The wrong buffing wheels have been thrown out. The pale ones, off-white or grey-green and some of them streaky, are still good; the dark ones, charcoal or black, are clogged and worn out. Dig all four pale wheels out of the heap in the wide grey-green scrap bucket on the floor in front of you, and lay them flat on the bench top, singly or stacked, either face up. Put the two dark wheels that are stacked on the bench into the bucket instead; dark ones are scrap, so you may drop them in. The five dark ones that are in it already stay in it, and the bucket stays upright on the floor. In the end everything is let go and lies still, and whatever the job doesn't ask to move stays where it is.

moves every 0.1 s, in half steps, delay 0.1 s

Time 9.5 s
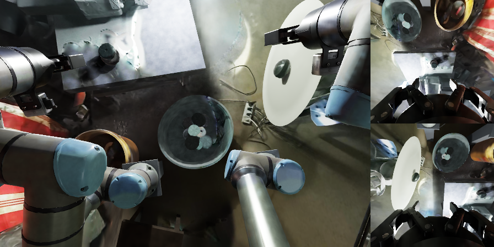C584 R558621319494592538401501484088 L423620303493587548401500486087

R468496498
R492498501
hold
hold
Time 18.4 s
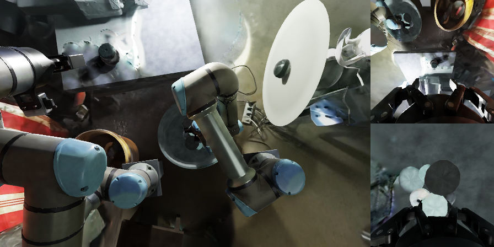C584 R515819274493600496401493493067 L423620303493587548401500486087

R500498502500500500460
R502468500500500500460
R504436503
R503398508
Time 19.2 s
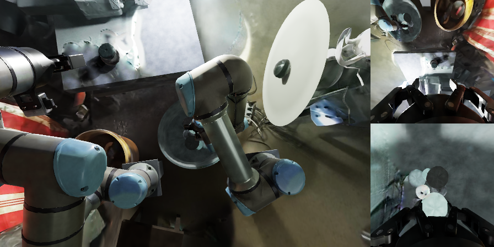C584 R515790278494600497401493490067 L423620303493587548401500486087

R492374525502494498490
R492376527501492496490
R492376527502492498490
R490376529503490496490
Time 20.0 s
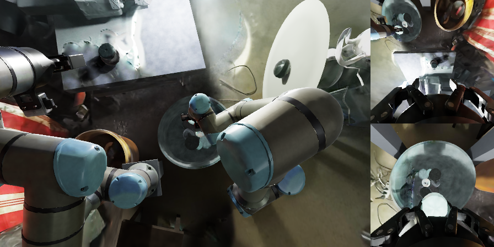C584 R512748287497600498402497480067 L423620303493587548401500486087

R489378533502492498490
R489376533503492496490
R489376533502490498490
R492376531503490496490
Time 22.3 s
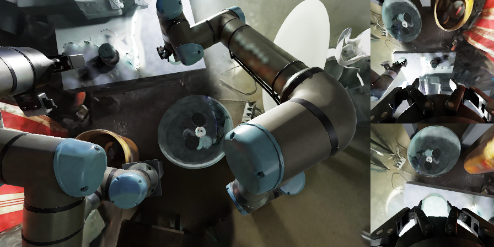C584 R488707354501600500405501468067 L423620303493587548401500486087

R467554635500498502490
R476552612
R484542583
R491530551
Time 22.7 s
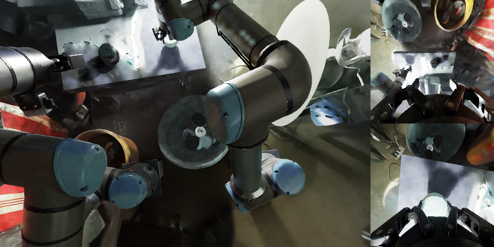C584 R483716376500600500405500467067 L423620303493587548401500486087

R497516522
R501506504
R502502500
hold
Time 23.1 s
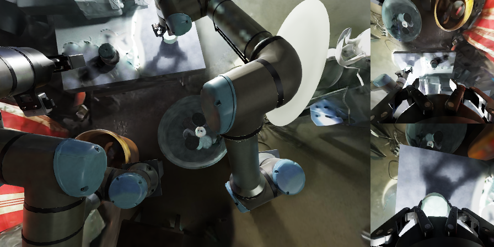C584 R482718379500600500405500467067 L423620303493587548401500486087

hold
R500504500
R500506500
R500508500
R500508500
R500508500
R500508500
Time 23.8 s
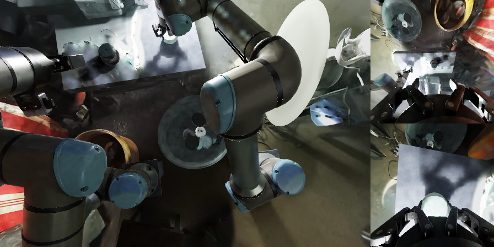C584 R482718379500600500405500467067 L423620303493587548401500486087

R500508500
R500508500
R500508500
R500510498
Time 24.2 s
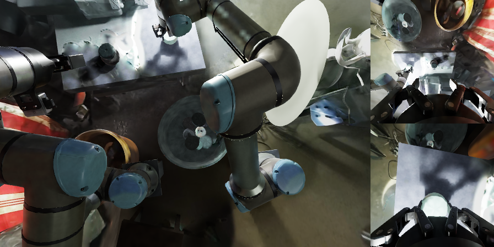C584 R482719379500600500405500467067 L423620303493587548401500486087

R500510498
R500510498
R500508500
R500508500
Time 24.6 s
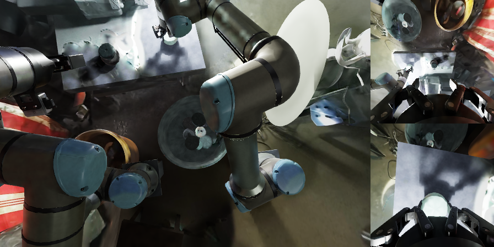C584 R482721379500600500405500467067 L423620303493587548401500486087

R500508500
R500508500
R500508500
R500508498
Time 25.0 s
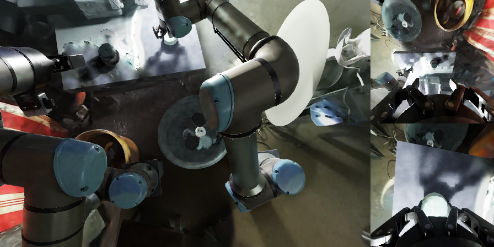C584 R482721379500600500405500467067 L423620303493587548401500486087

R500508498
R500508498
R500506500
R500508500
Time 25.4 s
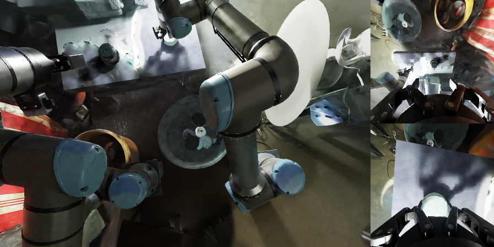C584 R482722379500600500405500467067 L423620303493587548401500486087

R500510500
R500510500
R500500500
hold
R500498500
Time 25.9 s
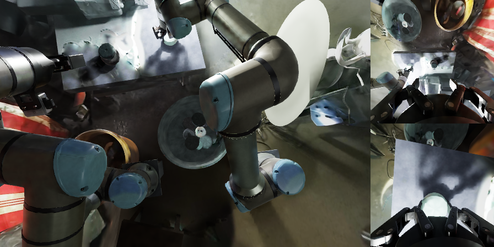C584 R482722379500600500405500467067 L423620303493587548401500486087

hold
R500500500502500500522
R500502500502500500522
R500500500500500500522
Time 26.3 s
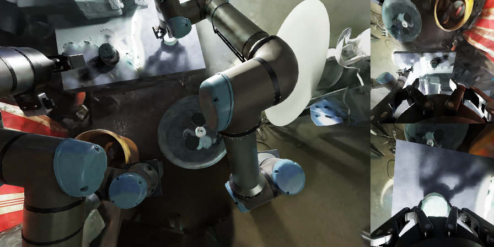C584 R482722379500600501405500467071 L423620303493587548401500486087

R500498500500500500517
R500468500
R500440498
R506404473
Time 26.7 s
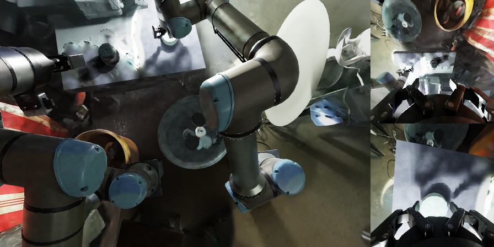C584 R482718379500600500405500467088 L423620303493587548401500486087

R513398447
R521398422
R522400418
R522402416
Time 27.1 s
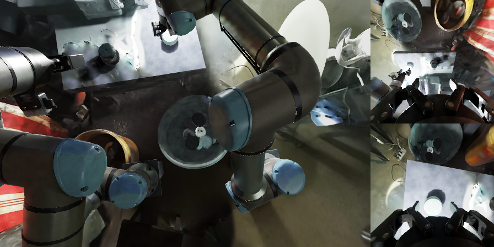C584 R486701368500600501405500468088 L423620303493587548401500486087

R522404416
R518418428
R515432439
R509462467
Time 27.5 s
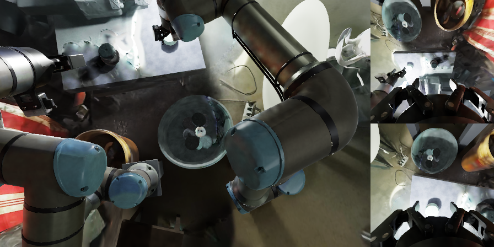C584 R489686355499600501405500468088 L423620303493587548401500486087

R504482484
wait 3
R501506496
R502528484
R505558466
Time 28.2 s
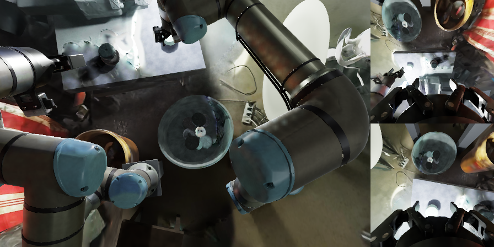C584 R490685352500600501405500467088 L423620303493587548401500486087

R508588445
R515608425
R523624406
R532630387
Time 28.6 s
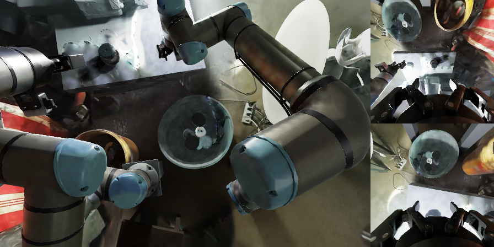C584 R492703340500600501405500467088 L423620303493587548401500486087

R540630372
R546622363
R552610358498500500500
R554594360
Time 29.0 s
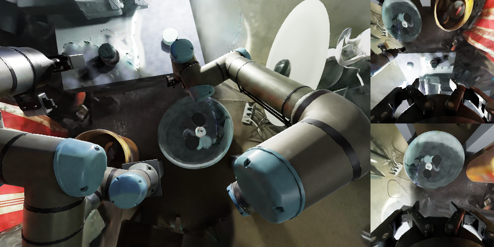C584 R500726316500600501405500467088 L423620303493587548401500486087

R555578368
R548560388
R539542413
R524524445
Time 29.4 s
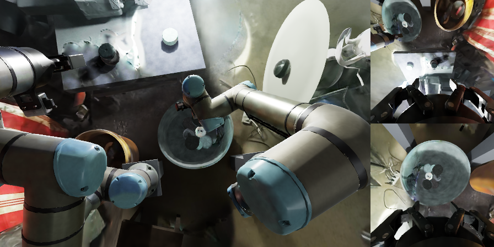C584 R510738294500600500405500467088 L423620303493587548401500486087

R512510475
R503502494
hold
hold
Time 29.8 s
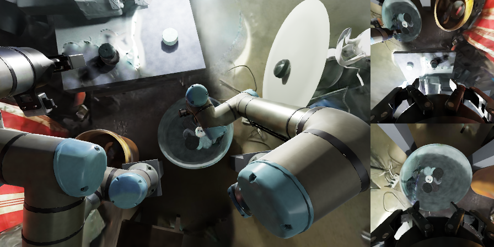C584 R511739291500600500405500467088 L423620303493587548401500486087

hold
R496506499
R490526499
R482558496
R475590492
R472616484498500498500
R472636472
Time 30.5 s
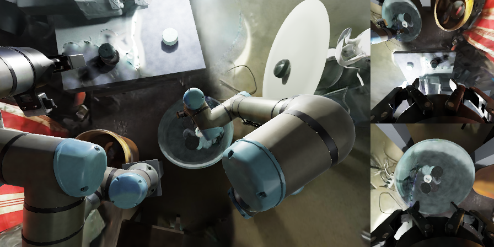C584 R507753290500600500405500467088 L423620303493587548401500486087

R478652456
R486660443498500500500
R496662431
R507656422496500499500
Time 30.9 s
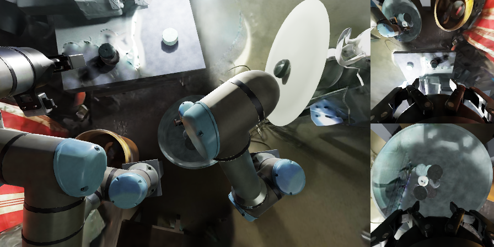C584 R504780281500600499405500467088 L423620303493587548401500486087

R516644415
R524626417
R525604423
R525578439
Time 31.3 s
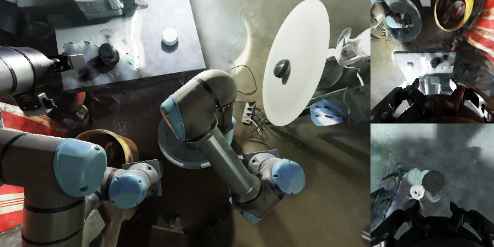C584 R508805266500600498405500467088 L423620303493587548401500486087

R518548460
R509522481
R501508494
hold
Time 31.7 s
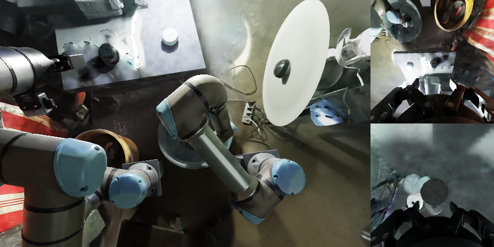C584 R509809262500600498405500467088 L423620303493587548401500486087

hold
R503502496
R503502496
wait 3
R502508498495500503500
R505514495493500509500
R506516497492500511500
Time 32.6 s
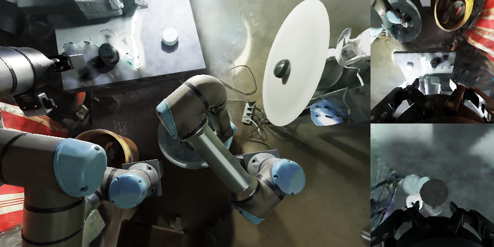C584 R510811261499600496406497467088 L423620303493587548401500486087

R502516498497500508500
R500518500
R498522500
R498518500
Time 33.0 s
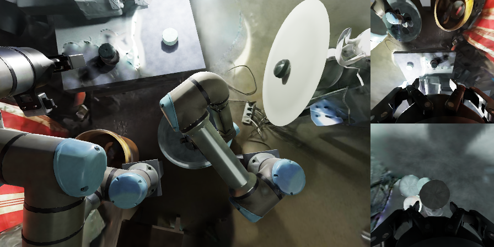C584 R510815261495600494406494467088 L423620303493587548401500486087

R500516498
R501516494
R501512496
R501508494
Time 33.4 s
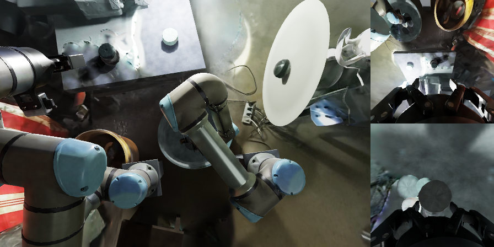C584 R510817260495600494406494467088 L423620303493587548401500486087

R503504492
R504506488
R504506486
R504506488
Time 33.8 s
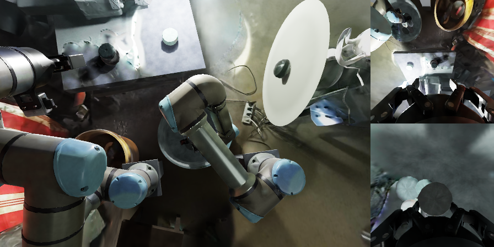C584 R511818258495600494406494467088 L423620303493587548401500486087

R503504490
R503504490
R503504492
R503504492
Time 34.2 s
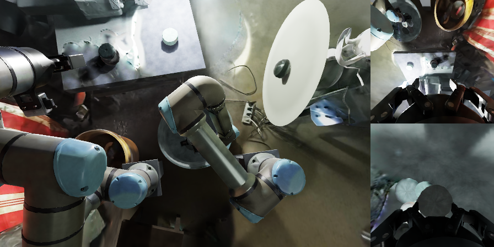C584 R511819256495600494406494467088 L423620303493587548401500486087

R503502494
R501502494
R501502494
R501504494
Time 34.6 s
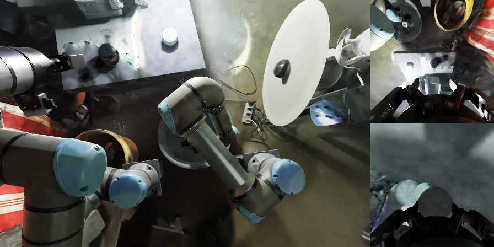C584 R512819255495600494406494467088 L423620303493587548401500486087

R501504496
R503502496
R501502496
R501502496
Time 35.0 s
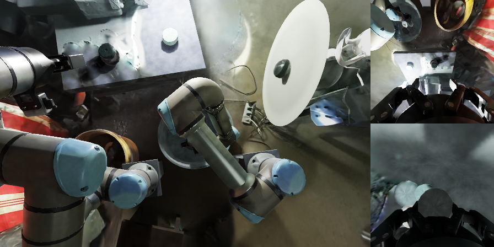C584 R512820255495600494406494467088 L423620303493587548401500486087

R501504494
R501502496
R501502496
R500502498
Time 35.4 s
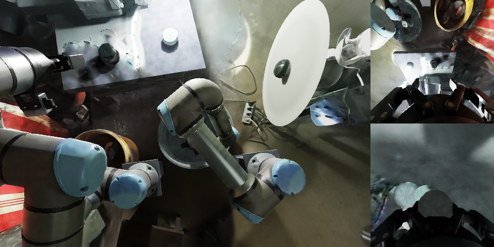C584 R512820254495600494406494467088 L423620303493587548401500486087

hold
hold
hold
hold
R500500500500500500460
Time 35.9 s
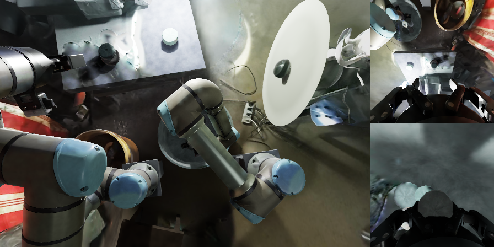C584 R512820253495600494406494467088 L423620303493587548401500486087

R500500500500500500460
R500500500500500500460
R500498500500500500460
R495468503500498500460
